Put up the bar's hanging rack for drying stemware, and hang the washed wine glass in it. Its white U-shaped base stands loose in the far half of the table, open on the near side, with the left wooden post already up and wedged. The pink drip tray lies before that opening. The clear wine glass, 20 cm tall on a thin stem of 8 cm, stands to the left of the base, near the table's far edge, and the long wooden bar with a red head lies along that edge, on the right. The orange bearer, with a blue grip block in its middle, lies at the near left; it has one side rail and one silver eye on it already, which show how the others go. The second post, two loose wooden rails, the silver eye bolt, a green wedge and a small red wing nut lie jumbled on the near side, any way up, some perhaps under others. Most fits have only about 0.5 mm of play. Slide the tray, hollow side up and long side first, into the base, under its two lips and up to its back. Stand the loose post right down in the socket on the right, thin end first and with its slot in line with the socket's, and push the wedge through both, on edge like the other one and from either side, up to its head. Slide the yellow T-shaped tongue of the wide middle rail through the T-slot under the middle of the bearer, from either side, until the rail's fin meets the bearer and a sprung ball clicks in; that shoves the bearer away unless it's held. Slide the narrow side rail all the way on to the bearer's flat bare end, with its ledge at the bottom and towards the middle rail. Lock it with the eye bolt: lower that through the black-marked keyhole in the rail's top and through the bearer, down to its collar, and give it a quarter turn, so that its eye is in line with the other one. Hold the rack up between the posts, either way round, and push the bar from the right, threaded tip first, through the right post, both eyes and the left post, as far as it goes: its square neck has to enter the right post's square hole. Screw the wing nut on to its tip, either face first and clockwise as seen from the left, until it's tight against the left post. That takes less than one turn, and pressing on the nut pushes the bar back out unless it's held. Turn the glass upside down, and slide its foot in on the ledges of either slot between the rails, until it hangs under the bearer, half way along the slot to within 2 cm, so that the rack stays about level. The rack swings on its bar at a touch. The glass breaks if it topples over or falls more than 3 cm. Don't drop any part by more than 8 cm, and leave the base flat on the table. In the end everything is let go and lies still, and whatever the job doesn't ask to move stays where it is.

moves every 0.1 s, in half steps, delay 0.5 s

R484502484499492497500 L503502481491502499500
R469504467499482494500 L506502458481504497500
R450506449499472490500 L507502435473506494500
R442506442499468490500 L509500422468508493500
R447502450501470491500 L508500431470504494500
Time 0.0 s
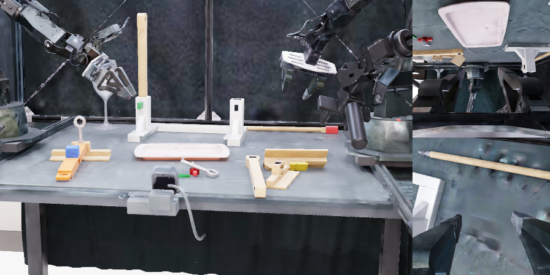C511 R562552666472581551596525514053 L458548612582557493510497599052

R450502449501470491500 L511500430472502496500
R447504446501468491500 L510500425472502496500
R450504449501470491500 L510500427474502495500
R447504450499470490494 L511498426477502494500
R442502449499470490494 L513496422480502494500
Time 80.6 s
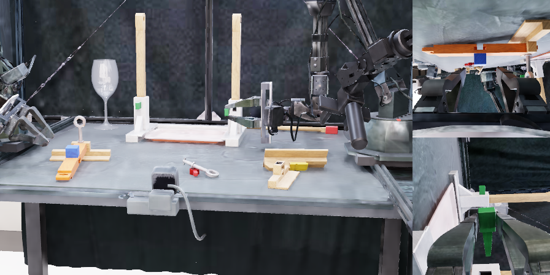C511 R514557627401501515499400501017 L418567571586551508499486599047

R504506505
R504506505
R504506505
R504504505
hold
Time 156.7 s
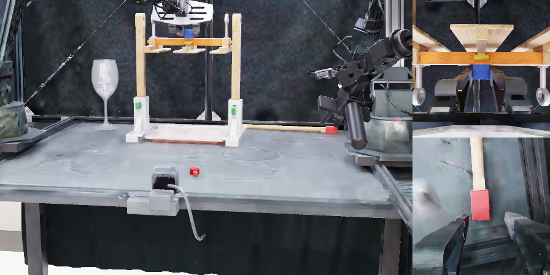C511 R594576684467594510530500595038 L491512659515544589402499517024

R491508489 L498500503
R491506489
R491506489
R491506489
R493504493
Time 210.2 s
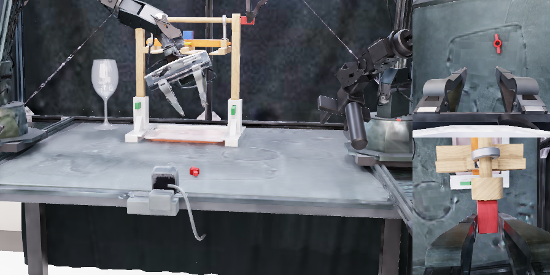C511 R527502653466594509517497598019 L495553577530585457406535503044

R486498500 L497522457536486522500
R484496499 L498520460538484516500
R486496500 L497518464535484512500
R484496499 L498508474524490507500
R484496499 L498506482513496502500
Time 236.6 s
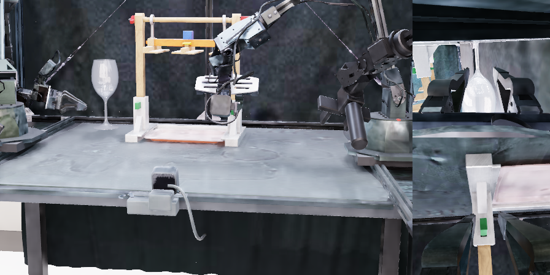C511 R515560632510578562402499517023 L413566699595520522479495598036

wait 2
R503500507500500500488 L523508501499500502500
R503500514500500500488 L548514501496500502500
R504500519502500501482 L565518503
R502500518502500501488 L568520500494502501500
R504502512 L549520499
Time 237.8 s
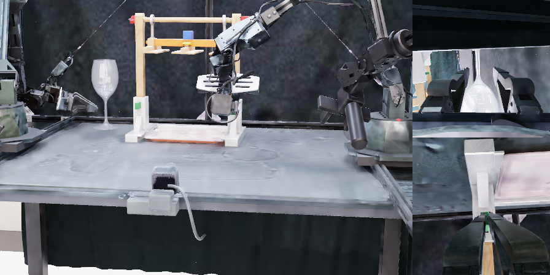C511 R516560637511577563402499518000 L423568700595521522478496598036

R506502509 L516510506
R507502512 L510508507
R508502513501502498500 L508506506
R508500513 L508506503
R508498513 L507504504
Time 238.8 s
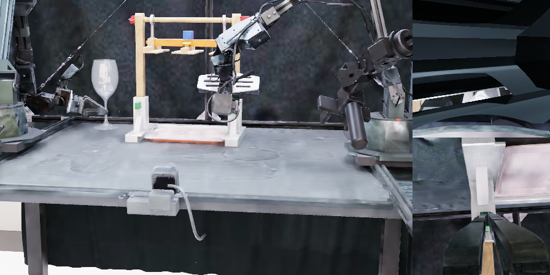C511 R516560640510577563402499518000 L429570701595522522477498597036

R508500510
R508500510
R508500510
R506500506 L500500500500500500463
R504500505 L500500500500500500463
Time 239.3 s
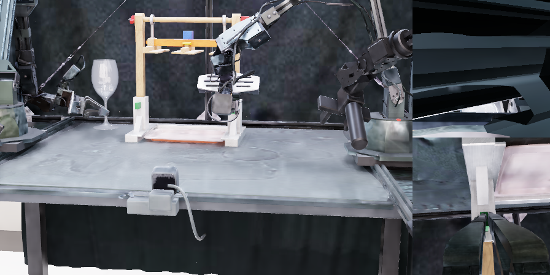C511 R516560640510577563402499518000 L430571701595522522478498598036

R502494487 L500480500500500500477
R500488471 L500458500500500500492
R507478447 L499442494507500507492
R509470422 L497436486516500513492
R509468415499494504500 L499448480517500514492
R517468413498494503500 L498456474516500516492
R528468415 L497462469519500518492
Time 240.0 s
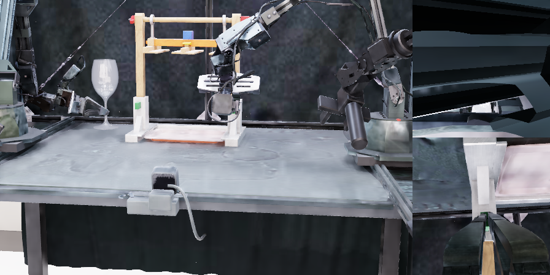C511 R517560639513576564402500519000 L429569701595522522478498598008

R532468416 L495464468520500521492
R533466414 L496466466522500522492
R537468412 L495468465523500520492
R538470415 L496472463521500519492
R539470413 L494476462520500521492
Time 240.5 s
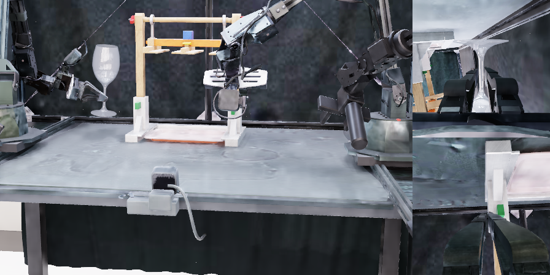C511 R522554627514576564402501520000 L429559698592530525479484596008

R541470414 L492476461522498522492
R541472417 L492478461520498521492
R541472417 L492478461522498522492
R544472416 L492478461522500522492
R539474423 L494482462518498519492
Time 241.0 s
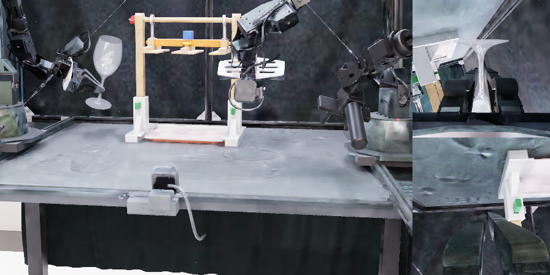C511 R531548612513576564402500520000 L427552692586540531484464592008

R537478431 L492480458522498522492
R533480436 L491478453525498527492
R522488452 L490472450528498531492
R509494468 L488472449529498532492
R502496479 L489478459525498527492
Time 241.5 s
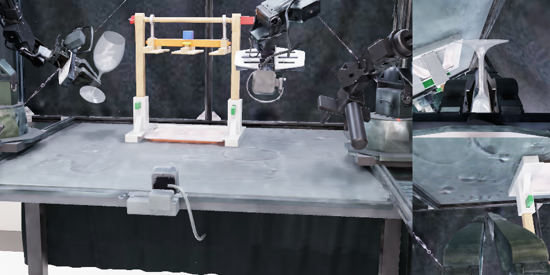C511 R539541597513576564402500520000 L426547684579548539492446584008

R499496483 L491482467523498523492
R499496483 L489488476518498519492
R500498486 L491488482519500518492
R499498490 L492492487516500516492
R499498494 L494492491514498514492
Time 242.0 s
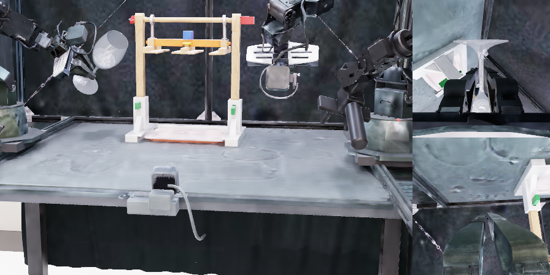C511 R544539592513575564402501520000 L424540674568554549505429570008

L497492491513500513492
L498490492514502512492
L498490492514502512492
L498490492512500511492
L501488488514500512492
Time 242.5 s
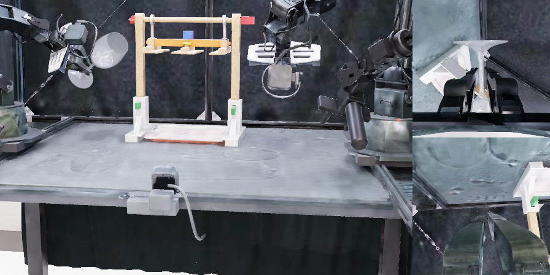C511 R544539589512576564402500518000 L422537668562556556513423563008

L501486488516502513492
L502480482519504515492
L499476480521502516492
L502470475524502518492
L502462475525502519492
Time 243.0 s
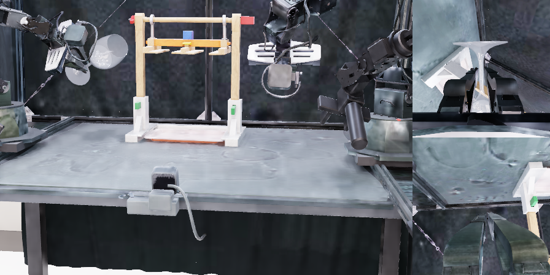C511 R544539589512576564402500518000 L421536665557556560518420557008

L504458469529502522492
L505456467530500523492
L513456458534500525492
L517456453535500526492
L528460451537498527492
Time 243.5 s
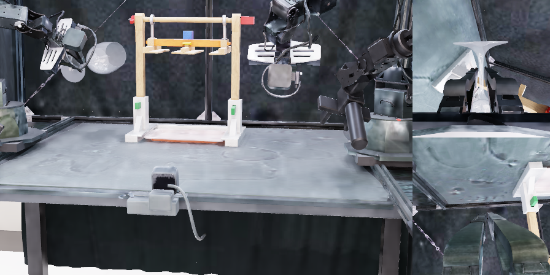C511 R544539589512576564402500518000 L419533659550556566531417546008

L538466453537498527492
L549476458537498527492
L557484461535500526492
L564492468535500526492
L568496473535502526492
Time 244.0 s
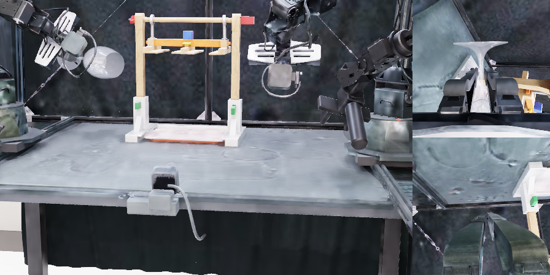C511 R544539589512576564402500518000 L419527650539549578550418527008

L568500478535502526492
L567502482535500526492
L567502482535500526492
L566504484535500526492
L566504484535500526492
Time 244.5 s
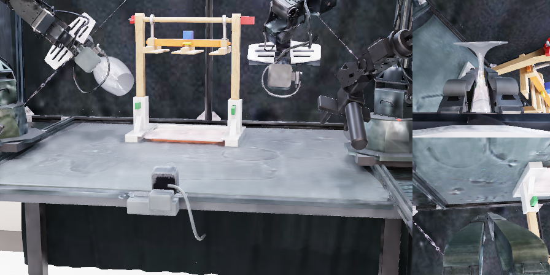C511 R544539589512576564402500518000 L429526642529536589570429506008

L568504485535500526492
L568504485535500526492
L566504484535500526492
L565504486535500526492
L565502486535500526492
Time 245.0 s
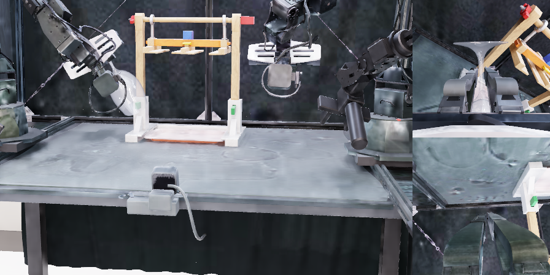C511 R544539589512576564402500518000 L442528638523519595585448489008

L565504486535500526492
L564502487534500525492
L545498494522500514492
L538496497520500513492
L537496498520500513492
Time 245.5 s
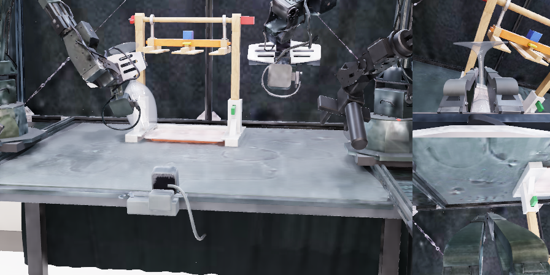C511 R544539589512576564402500518000 L455530634522499598594474479008

L539498499521500512492
L532496502516500508492
L523494508509500504492
L520492513507500500492
L518492517
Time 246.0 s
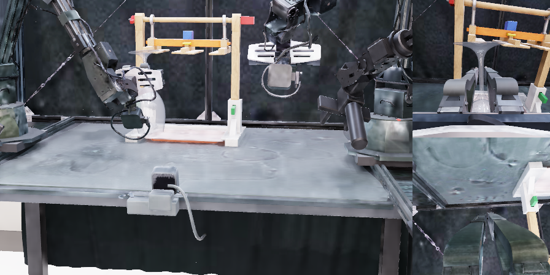C511 R544539589512576564402500518000 L465532631524486596597496476008

L517494518506500499492
L517494518
L518494517504500501492
L513492513
L509492508
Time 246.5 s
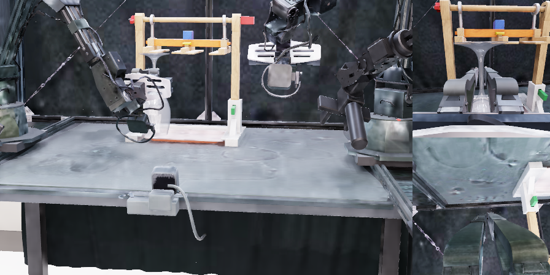C511 R544539589512576564402500518000 L469532632524480595597503476008

L507492504
L506492506
L506492506
L506492506
L505492503
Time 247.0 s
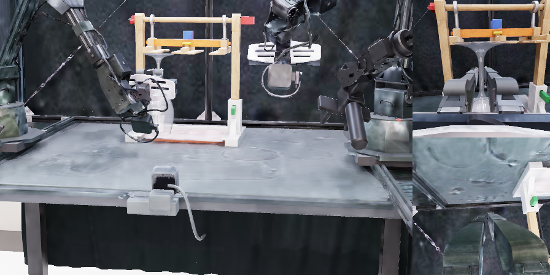C511 R544539589512576564402500518000 L471533634524479595597505476008

L502494504
hold
hold
hold
hold
L499490509
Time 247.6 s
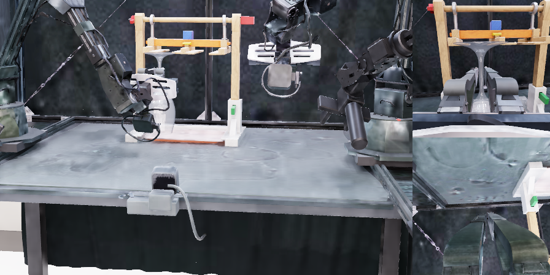C511 R544539589512576564402500518000 L472532634525478594597504476008

L499484519502500501492
L501486517
L498492511
L496496502
L496498502
L497498501
L496500502
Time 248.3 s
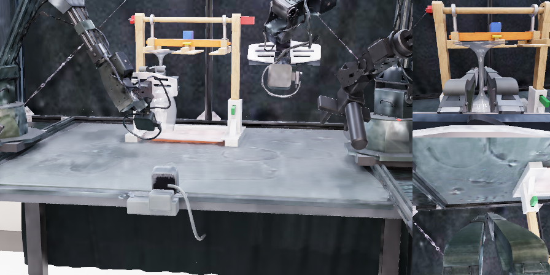C511 R544539589512576564402500518000 L472530636524477594597504476008

L497498501
hold
hold
hold
hold
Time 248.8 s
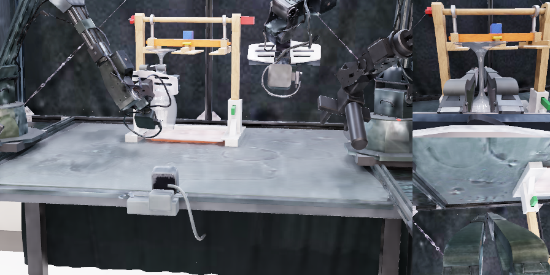C511 R544539589512576564402500518000 L472530637525477594597504476008

L501500506
L502500511
L502500516502500501492
L501500513
L502500516
L502500516
L504500519
L502500516
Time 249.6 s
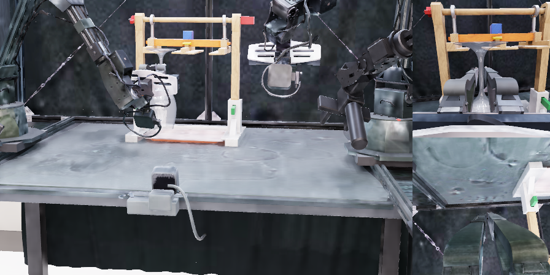C511 R544539589512576564402500518000 L473530638525477594597505475008

L502500516
L502500516
L501500520
L502500516
L502500516
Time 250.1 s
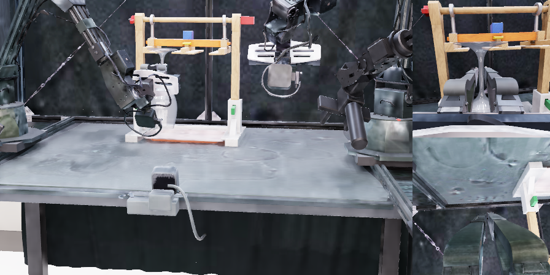C511 R544539589512576564402500518000 L473530641525477594597506475008

L502500516
L502500518
L502500516
L502500516
L502500516
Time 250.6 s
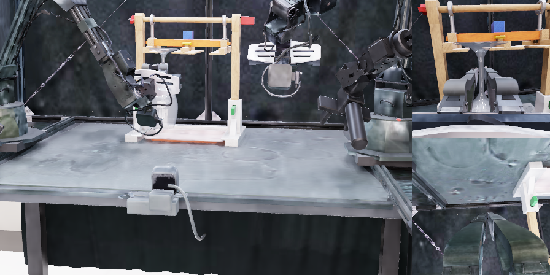C511 R544539589512576564402500518000 L474530643525477594597506475008

L501500520
L502500516
L502498516
L502500516
L501500520
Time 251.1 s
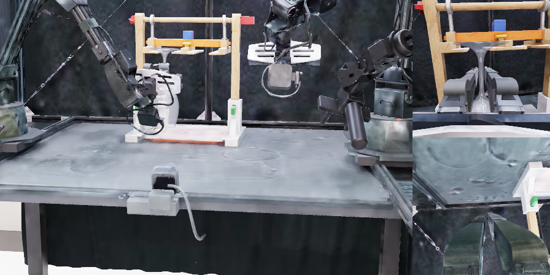C511 R544539589512576564402500518000 L474530646525477594597506475008

L502500516
L501500517
L502498516
L502498518
L500500514
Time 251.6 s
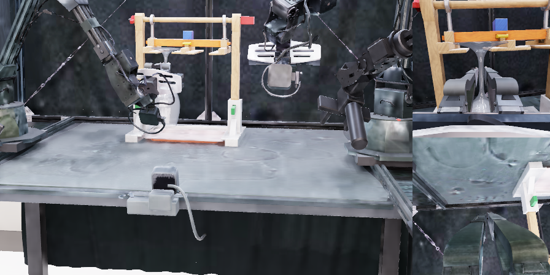C511 R544539589512576564402500518000 L475530649526477594597506475008

L502500516
L502500516
L501500520
L500500514
L502500516
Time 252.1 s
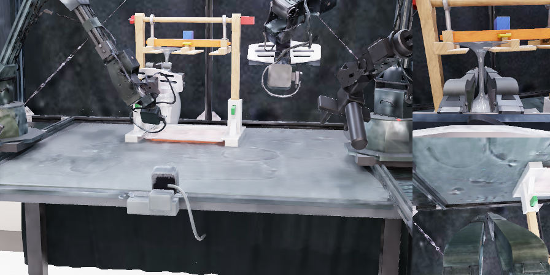C511 R544539589512576564402500518000 L475530652525477594597506476008

L502500516
L501500520
L502500516
L502498516
L502498516
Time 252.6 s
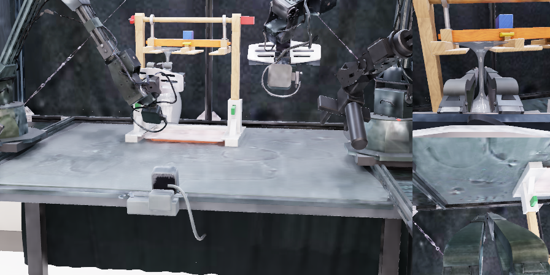C511 R544539589512576564402500518000 L476530655525477594597506475008

L502498518
L502498516
L502500516
L503498517
L502498518
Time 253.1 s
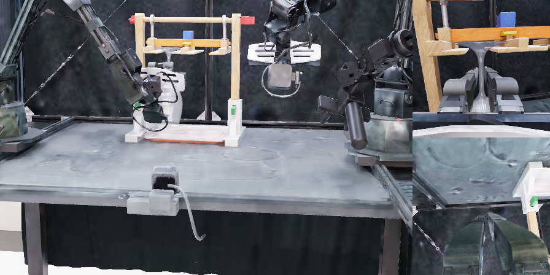C511 R544539589512576564402500518000 L476530658526477594597507475008

L502498516
L502498516
L503498517
L504498519
L502498516
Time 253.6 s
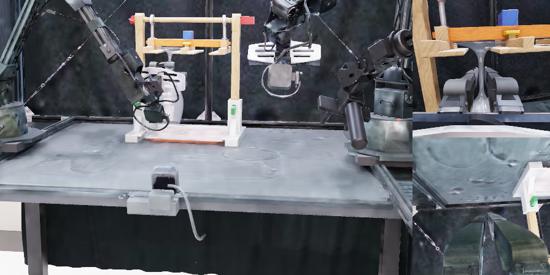C511 R544539589512576564402500518000 L477530661526477594597507475008

L501498510
L502498504
hold
hold
L499500502
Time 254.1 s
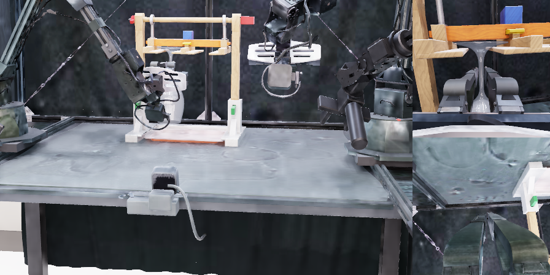C511 R544539589512576564402500518000 L477530664525477594597507476008

L499502502501500496492
hold
hold
hold
hold
L500504500
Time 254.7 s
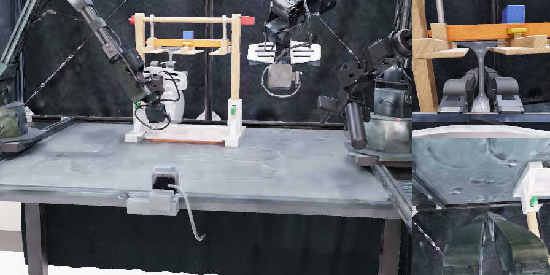C511 R544539589512576564402500518000 L477530664525477594597505475008

L502504501
L502504501
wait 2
L501502498500500500530
L501500498498500499530
L500502500498500499523
L500504500498500499505
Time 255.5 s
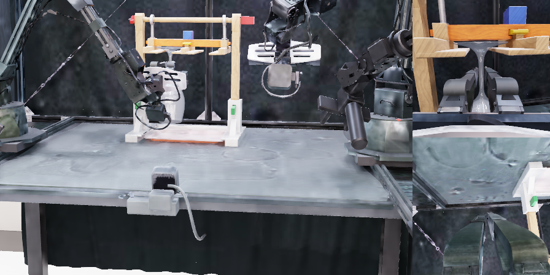C511 R544539589512576564402500518000 L477530665525477594597505475008

hold
hold
hold
L497502486
L496500473
L497500462
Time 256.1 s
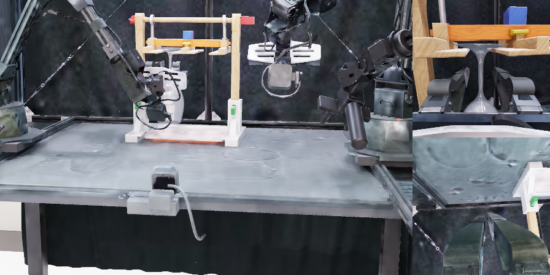C511 R544539589512576564402500518000 L477530665525476594597504475037

L497498455
L493498442
L490498433
L490498426502502501510
L489500430501500503510
L490500440501500503506
